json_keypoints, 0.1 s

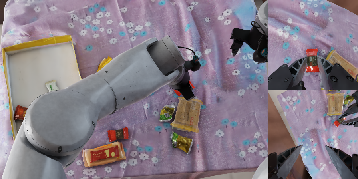R 294 -444 157, 0 0 -100, 71 71 0, 66. L 331 -286 31, -6 -40 -91, -100 0 6, 27. Camera 100 2 825, 34 -17 -93, -44 -90 0
{"right": {"points": [294.2, -444.3, 277.4, 263.6, -474.5, 157.5, 324.1, -414.1, 157.3]}, "left": {"points": [337.9, -237.4, 140.1, 307.7, -285.8, 32.0, 354.4, -286.0, 29.1]}}

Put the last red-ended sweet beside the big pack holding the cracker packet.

{"right": {"points": [294.5, -444.3, 277.6, 263.9, -474.5, 157.7, 324.3, -414.2, 157.5]}, "left": {"points": [338.7, -236.8, 133.1, 310.8, -285.1, 24.8, 353.3, -285.3, 22.3]}}
